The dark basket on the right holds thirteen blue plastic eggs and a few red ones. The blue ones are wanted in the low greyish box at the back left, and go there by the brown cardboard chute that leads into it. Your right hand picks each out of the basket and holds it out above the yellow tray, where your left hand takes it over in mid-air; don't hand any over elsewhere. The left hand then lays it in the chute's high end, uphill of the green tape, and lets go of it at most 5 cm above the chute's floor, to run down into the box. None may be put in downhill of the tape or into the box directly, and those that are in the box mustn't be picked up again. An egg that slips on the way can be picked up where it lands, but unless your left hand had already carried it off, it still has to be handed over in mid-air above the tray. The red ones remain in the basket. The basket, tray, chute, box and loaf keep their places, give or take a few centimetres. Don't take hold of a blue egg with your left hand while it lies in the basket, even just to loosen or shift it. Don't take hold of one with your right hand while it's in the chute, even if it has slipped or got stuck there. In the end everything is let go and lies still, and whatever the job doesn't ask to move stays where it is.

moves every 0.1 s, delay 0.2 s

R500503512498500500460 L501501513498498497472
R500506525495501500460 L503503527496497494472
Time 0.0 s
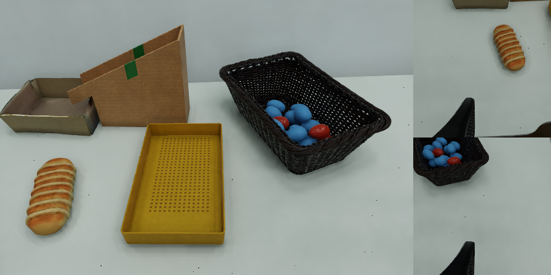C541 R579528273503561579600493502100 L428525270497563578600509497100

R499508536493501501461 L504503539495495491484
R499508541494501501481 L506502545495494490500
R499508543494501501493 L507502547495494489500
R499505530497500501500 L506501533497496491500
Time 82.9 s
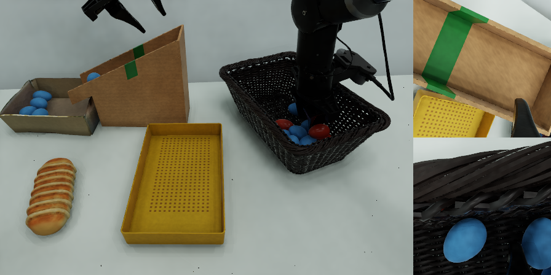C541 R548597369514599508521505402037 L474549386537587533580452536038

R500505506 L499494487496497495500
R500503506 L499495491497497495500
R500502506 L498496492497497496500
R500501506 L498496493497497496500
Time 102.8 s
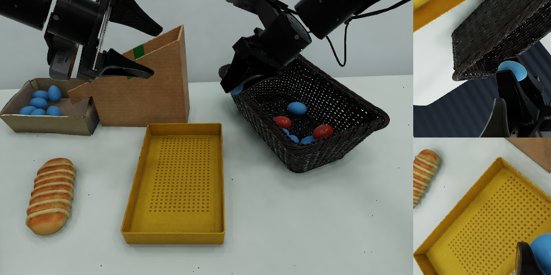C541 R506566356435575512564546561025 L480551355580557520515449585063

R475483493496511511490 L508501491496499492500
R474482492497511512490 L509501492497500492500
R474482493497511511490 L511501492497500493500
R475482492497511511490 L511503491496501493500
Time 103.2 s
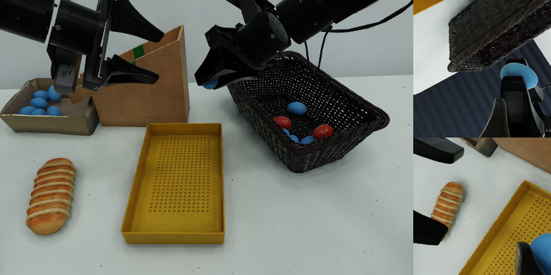C541 R496562353428567518565557550025 L481552353582552522507452588063

R482485495498507508490 L510503491497502495500
R486486495499505506490 L510503492498503496500
R488487495500503505490 L510504493499503497500
R489487495500504504490 L510504493499503498500
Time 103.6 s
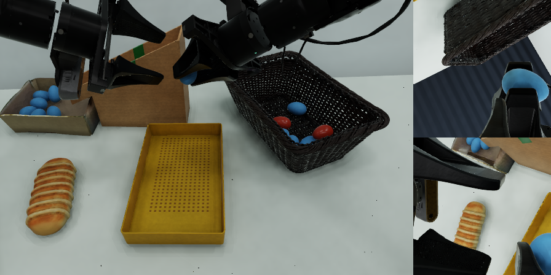C541 R488558351424560524564565541025 L482552352584549523503454589063

R490488495500503504490 L510504494499503498500
R490489495500502503490 L509505494499503498500
R491490496500502503490 L508505495499503499500
R492491496500502503490 L508506495499503499500
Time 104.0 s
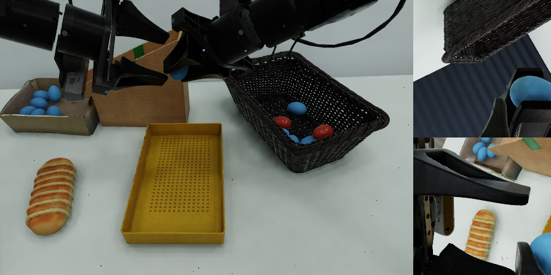C541 R485556351423557528564568537025 L484552352585548523502454589063

R492491496500502503490 L507505495499503499500
R494491496 L507505496
R496493496 L506505496
R498494497 L505504496
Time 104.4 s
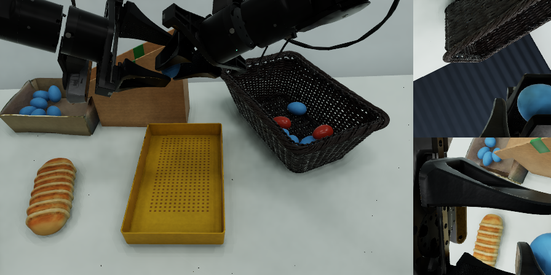C541 R482554350422556529563570534025 L485552352585548522503454589063

R499495497 L505504497
R500495497 L505504497
R500495497 L504502497
R499495498 L503500498
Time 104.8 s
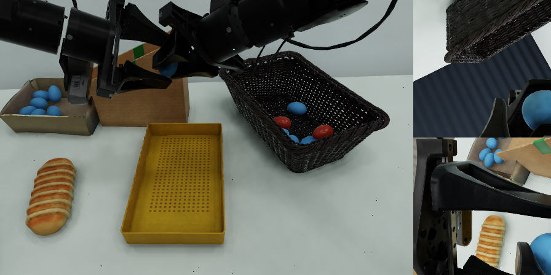C541 R482554350422555530563570534025 L485553351585548521503455589063

R499497499 L502498499
R499498499 L502498499
L501498499
hold
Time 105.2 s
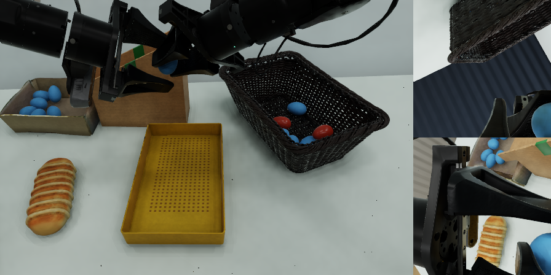C541 R482553350422555530563570535025 L486554351585548520504455589063

hold
hold
L500499501500500500460
L500499501500500500460
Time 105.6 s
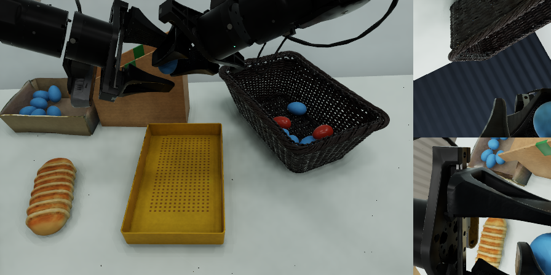C541 R482552350422555530563570535025 L486553350586548520504455589063

L500500500500500500460
L500501498499500500464
L500501499500500500465
L500501498500500500465
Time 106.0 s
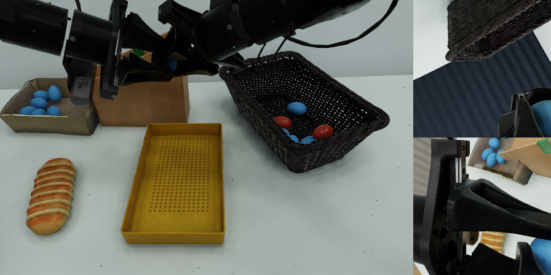C541 R482553349422555530562570535025 L486553351586547520504455589037

hold
hold
hold
hold
R501499500499500501530
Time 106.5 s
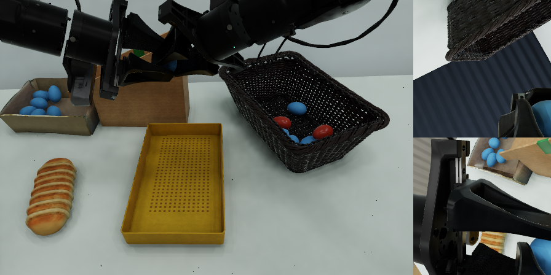C541 R482553349422555530562570535025 L486553351586547521504455589036

R501498500499500501530
R505496498500500501519 L498499501501501502490
R509494497 L495496503502502504490
R520493497499505497500 L490493510506504509490
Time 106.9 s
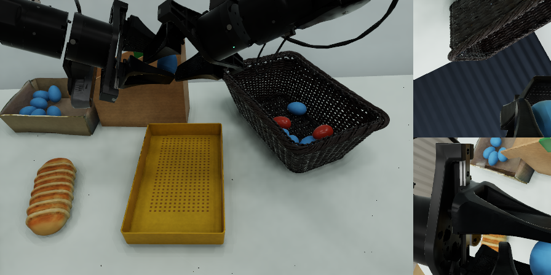C541 R481552349421555529562571535052 L486554350586547520504455589036

R529495498498509494500 L486489519510506513490
R537505506496515490500 L484488527512507516490
R543515515496519487500 L484489530513507517490
R533517514497515489500 L487494523509503512490
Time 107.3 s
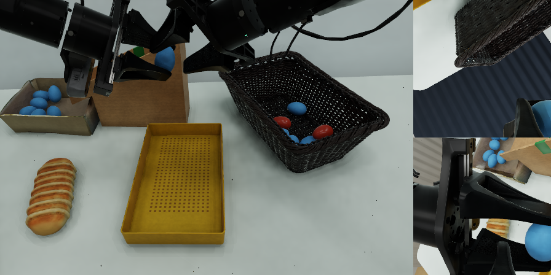C541 R486548348423556532564570531053 L485552352583553517515450585036

R533521516496516489500 L488499523508503513490
R535523517496518488500 L488501526509504514490
R529519514497515490500 L491501522507503511490
R532520517498516488500 L492500523508504512490
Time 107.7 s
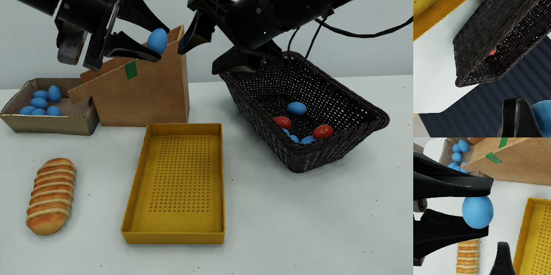C541 R494551351434564540574565519053 L482549358577561517527444579036

R534523519497518487500 L492499525509505514490
R527519516498514490500 L494499520507504511490
R527520519498515489500 L493500521508504512490
R527522520498515489500 L493501524509505513490
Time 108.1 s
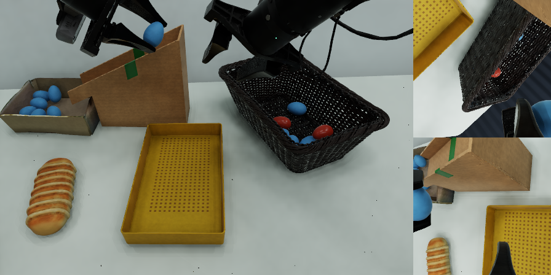C541 R504557355449573546583556503053 L479549366569570518540442571036

R524519519499515491500 L495501520508504510490
R516513513501509494500 L496500513505502506490
R517515515500510493500 L496500516506502508490
R522519520499515491500 L494501524509504512490
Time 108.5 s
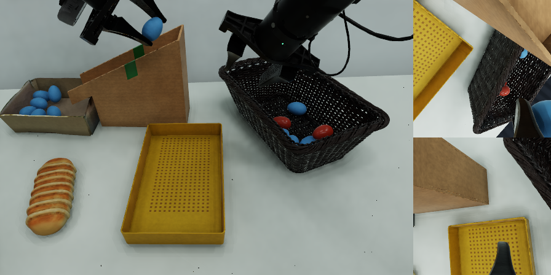C541 R514563360468581549588544485053 L478549372561577520552442562036

R519517517499512492500 L495500521508503510490
R523521516498514490500 L494502522508504511490
R525524518497515489500 L494504525510505513490
R519520514498512491500 L495503521508504511490
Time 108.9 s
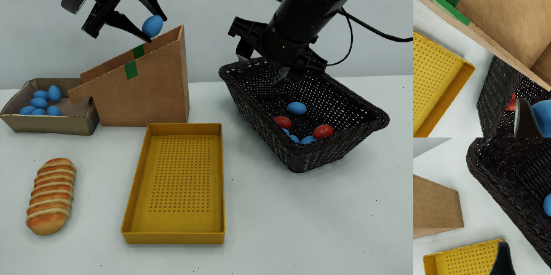C541 R519566365480583552589538473053 L477550377555580523560443556036

R522523514497513490500 L495506521509504512490
R525525517496515489500 L495508524510505513490
R519520513497511492500 L495505520509503510490
R520521511496511491500 L496508518509504510490
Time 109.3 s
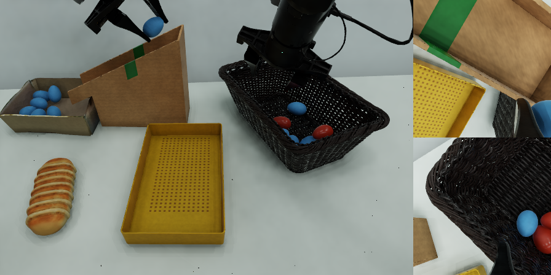C541 R527572370499586551586527457053 L476552383546585525572448546036

R519521512497511491500 L496509517509504510490
R520521513497512491500 L497509518510504511490
R515517508497508493500 L497505515508503508490
R513515506498507494500 L498503513507501505490
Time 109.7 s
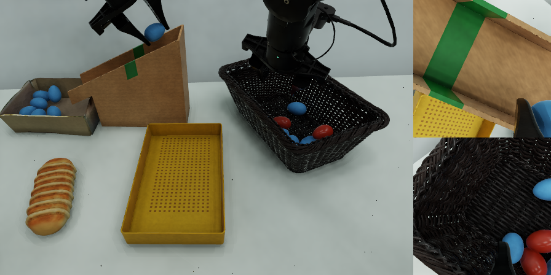C541 R532577374511587548582519446053 L475556386539588528579453539036

R512514507498506495500 L498502513506500502490
R513513507498506495500 L498502512506499502490
R513513506498505495500 L498502512506499502490
R512512505498504495500 L498502511506499502490
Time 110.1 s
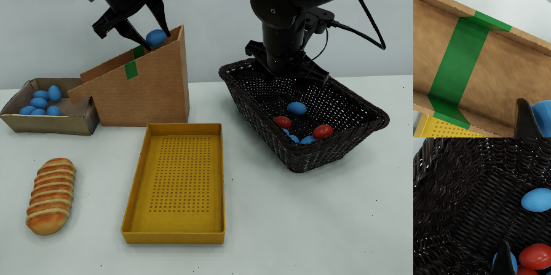C541 R535580377521587545578513438053 L475559388534589530584457534036

R511512505499504496500 L498502510505500502490
R511512505499504496500 L498504510504500501490
R511511505499504496500 L498503510504499501490
R509509504499503496500 L498500510505499501490
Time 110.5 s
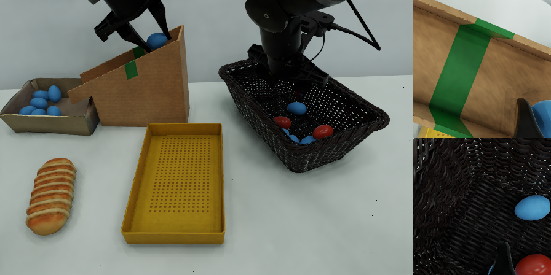C541 R538583378527587542575509434053 L475560389533589531585458532036

R507508502499502497500 L498496510505499501490
R506506501 L499496509505499501490
R505506501 L499495509504499500490
R504506501 L499495509504498500490
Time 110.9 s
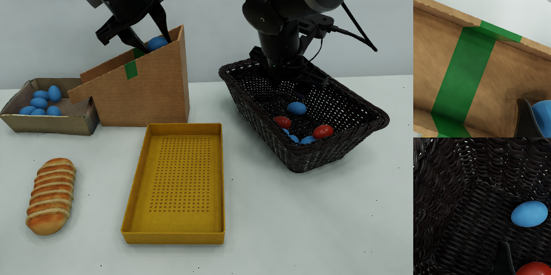C541 R540584379531586540572506431053 L475562389532589531585458531036

R504506502 L498496507503498500490
R504505501 L498497505
R503503501 L499498503
L499498502
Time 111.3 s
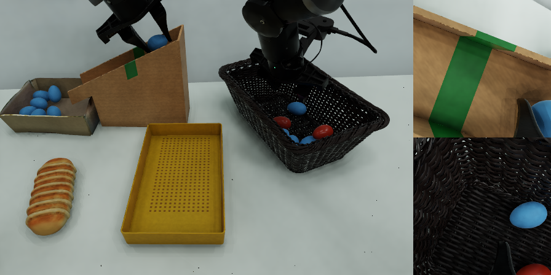C541 R540585379532586540572505431053 L475562391532589533586458530036

hold
hold
hold
hold
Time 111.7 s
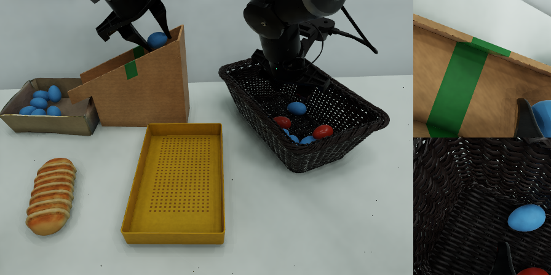C541 R541585379532586540572505431053 L475561391532588535585458530036

hold
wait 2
R502508503500500500494 L500500500500501500514
R505516507500499500494 L500500499500500500514
R507521510 L499491496500500500512
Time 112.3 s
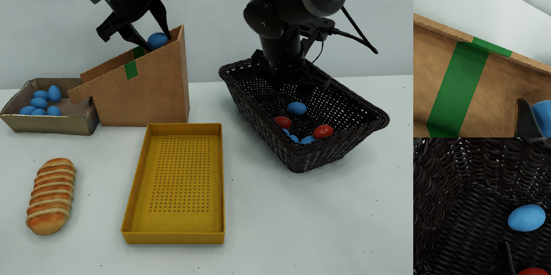C541 R541586379532586540572505431052 L475561391532588535585458531037

R507522512 L497482493499500499500
R506519513 L497471486497498495500
R504516512 L497466480495496492500
R503512510 L498469477493495490500
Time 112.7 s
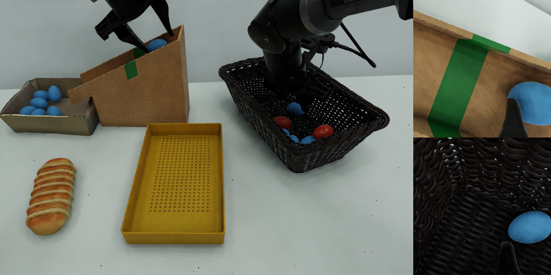C541 R544593381533586538571504430048 L475559390532588534585458531048

R501506507 L500480483495497492500
R500504506 L502487483495498493500
R500504506 L503491482495498494500
R500504506 L502491483495498494500
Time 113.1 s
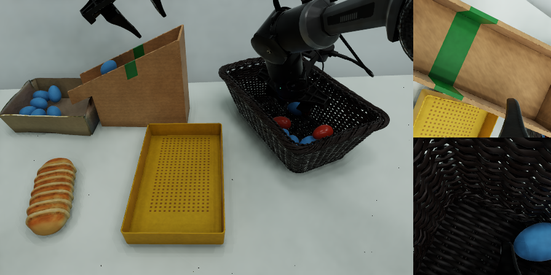C541 R545598383533586538571504430048 L473550385537587532580453537048

R500504505 L502490486497498495500
R500503505 L502490489498498495500
R500502505 L502491490499498495500
R500502505 L502491492499498496500
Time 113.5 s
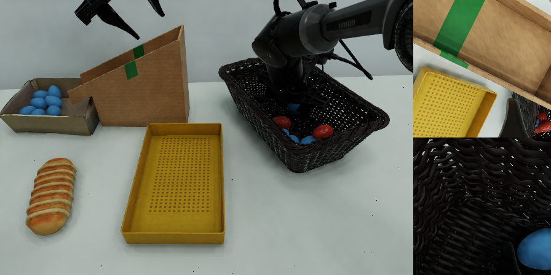C541 R546599384533586539571504430048 L474549381540587528577451541048

R499502504 L501491492499498496500
R499502504 L501492493499498496500
R500501503 L501493495499498496500
R500501502 L502495498500499497500
